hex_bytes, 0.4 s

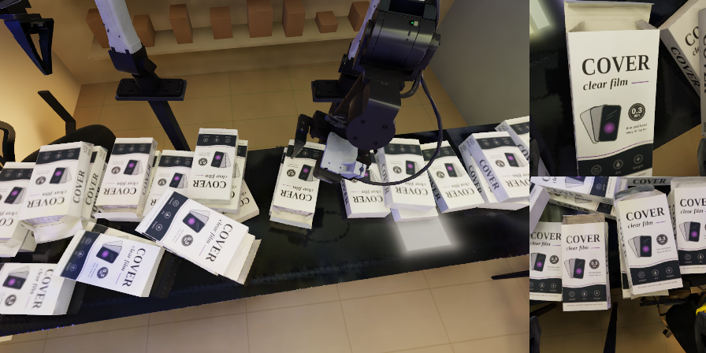R -399 269 334, 2 88 -47, -100 2 -1, 98. L 110 428 254, -30 94 -15, -93 -26 24, 98. Camera 583, 1 89 45, 100 -1 0

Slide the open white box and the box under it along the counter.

8008008008008008000007F07E38748008017F3000
